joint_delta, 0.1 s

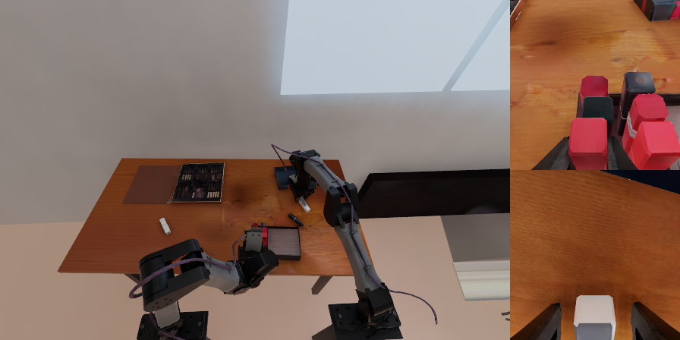R joints 15 156 145 -85 0 -5, 470 -185 16, -11 -3 -99, 35 -94 -1, 40. L joints -68 102 34 24 -54 -37, 258 41 77, 91 -9 -40, -9 -100 0, 19. Camera -116 54 884, 66 -3 -75, -5 -100 0

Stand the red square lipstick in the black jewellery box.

R501498498498501499501 L507517499524512504481
